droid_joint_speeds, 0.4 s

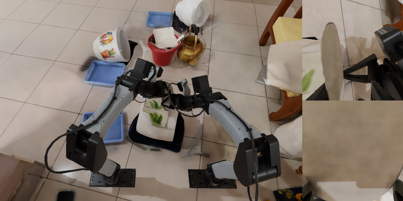R joints 15 80 57 -33 -41 19, 298 -36 309, 24 74 -62, 27 -67 -69, 88. L joints -24 88 79 -44 28 -24, 328 -9 367, 29 -65 -70, -28 -76 59, 45. Camera -109 36 1008, 52 2 -85, 1 -100 -2

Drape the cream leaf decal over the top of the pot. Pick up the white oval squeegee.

[0.00, 0.00, 0.00, 0.00, 0.00, 0.00, 0.15, 0.00, 0.01, 0.01, -0.01, 0.01, 0.01, 0.66]
